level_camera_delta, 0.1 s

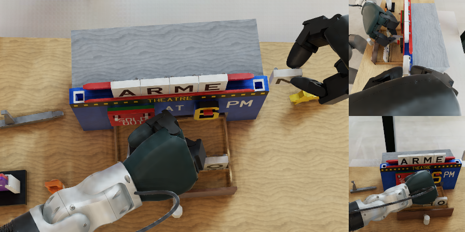R 155 640 262, -73 68 -5, -7 0 100, 12, tips -25 70 123, -24 89 121, -58 39 54. L -11 751 206, -5 75 66, 100 1 6, 12, tips 12 72 123, 11 85 121, 46 35 50. Camera 880, 0 95 31, 100 0 0

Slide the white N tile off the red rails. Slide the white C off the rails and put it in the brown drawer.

R500500500500500500488i500500500 L500502500499499499488i500500500
